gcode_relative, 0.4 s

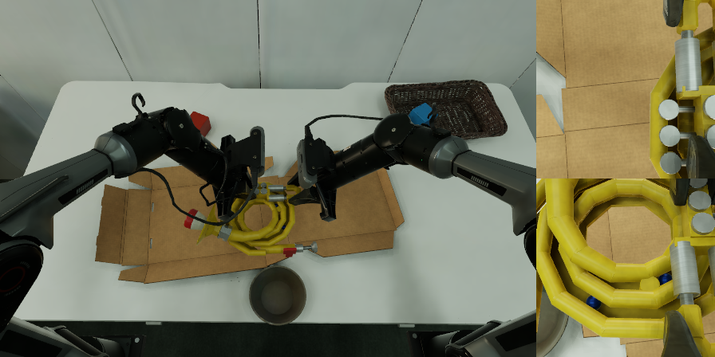R 286 -41 178, -2 66 -75, 100 1 -2, 32. L 285 49 184, 0 -49 -87, -100 -1 1, 14. Camera -1 17 750, 49 -1 -87, -2 -100 0

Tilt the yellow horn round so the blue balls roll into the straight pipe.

T1 G91 G1 X-2.3 Y7.6 Z2.4 A1.5 B0.4 C0.3 S18.4
T2 G91 G1 X-1.2 Y-6.5 Z3.1 A-1.3 B0.2 C0.0 S0.0
